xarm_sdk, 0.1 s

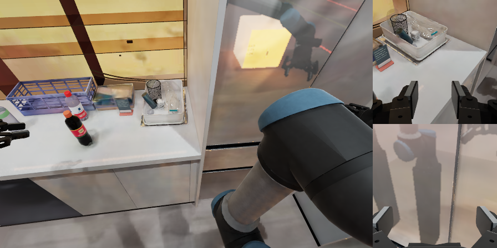R 416 -633 620, 84 39 -37, 42 -91 0, 85. L 385 389 683, 53 -67 -52, -79 -62 0, 35. Camera -8 -58 1094, 66 -8 -75, -12 -99 0
right.set_servo_cartesian([415.7, -633.3, 620.2, -180.0, -68.1, 25.1])
right.set_gripper_position(848)
left.set_servo_cartesian([384.7, 388.5, 683.3, 179.8, -58.6, -51.6])
left.set_gripper_position(353)

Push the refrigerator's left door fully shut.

finish()
